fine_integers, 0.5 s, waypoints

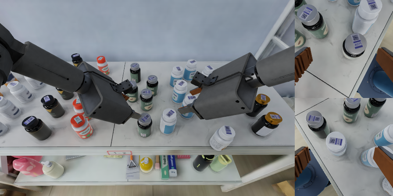R 427 -109 170, 34 48 -81, 83 -55 2, 68. L 429 49 142, 30 -50 -81, -86 -51 0, 68. Base. Head 0 49. Camera 185 1 453, 66 0 -75, 1 -100 0
42696,-10876,16975,-24229,-13097,-8062,6800,42882,4949,14224,23752,-13523,7600,6800,0,0,0,0,8497

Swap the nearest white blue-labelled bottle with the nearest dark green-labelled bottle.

44038,-7020,13338,-23716,-13761,-7448,6800,42880,4950,14227,23757,-13516,7597,6800,-10,-2,3,0,8472
